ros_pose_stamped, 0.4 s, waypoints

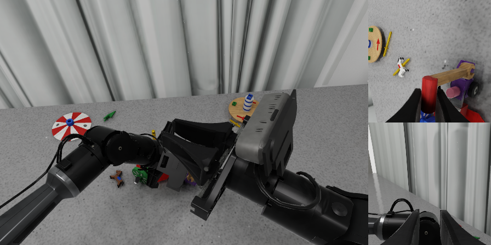R 205 -42 400, 60 80 2, 80 -60 -4, 19. L 348 -60 137, 34 -60 -72, -66 40 -64, 12. Camera 2 -30 654, 66 -7 -75, -10 -99 0
right_pose: {position: {x: 0.2054, y: -0.0421, z: 0.4003}, orientation: {x: -0.632, y: -0.298, z: -0.633, w: 0.333}}
right_gripper: {position: 0.0188}
left_pose: {position: {x: 0.3483, y: -0.0601, z: 0.1367}, orientation: {x: -0.404, y: 0.835, z: -0.372, w: 0.023}}
left_gripper: {position: 0.0124}

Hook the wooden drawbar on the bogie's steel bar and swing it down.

right_pose: {position: {x: 0.2066, y: -0.0429, z: 0.3989}, orientation: {x: -0.634, y: -0.297, z: -0.633, w: 0.330}}
right_gripper: {position: 0.0189}
left_pose: {position: {x: 0.3577, y: -0.0707, z: 0.1345}, orientation: {x: -0.339, y: 0.855, z: -0.385, w: 0.079}}
left_gripper: {position: 0.0000}
